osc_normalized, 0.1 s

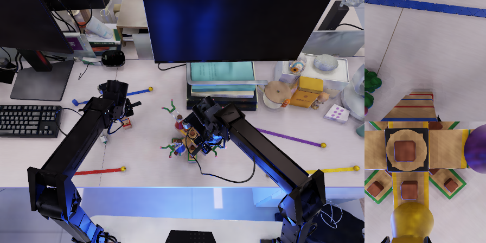R 320 -47 125, 11 14 -98, 73 -68 -1, 23. L 435 269 127, 46 18 -87, 37 -93 0, 31. Camera 13 3 945, 43 4 -90, 4 -100 -3

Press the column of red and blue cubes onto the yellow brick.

[0.000, 0.000, 0.000, 0.000, 0.000, 0.000, 0.72, 0.001, 0.002, 0.005, -0.005, -0.005, 0.012, 0.59]
